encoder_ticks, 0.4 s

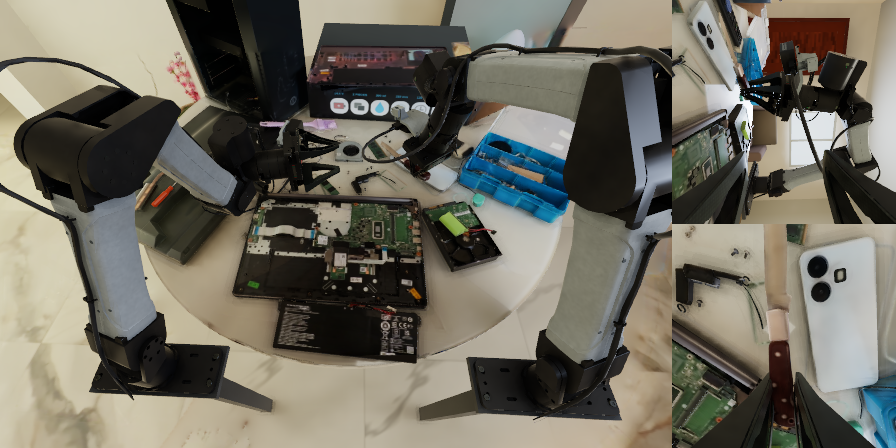R joints 20 118 94 -54 -3 -16, 411 -147 68, 17 12 -98, 60 -80 0, 19. L joints -18 119 47 73 62 -91, 368 37 137, 18 -98 0, 0 0 100, 61. Camera -77 -2 556, 57 5 -82, 5 -100 -3
2279,3394,3117,1431,2010,1860,19,1846,3400,2581,2874,2753,1015,61

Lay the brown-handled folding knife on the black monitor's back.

2279,3368,3120,1407,2010,1860,0,1846,3400,2581,2874,2753,1015,60
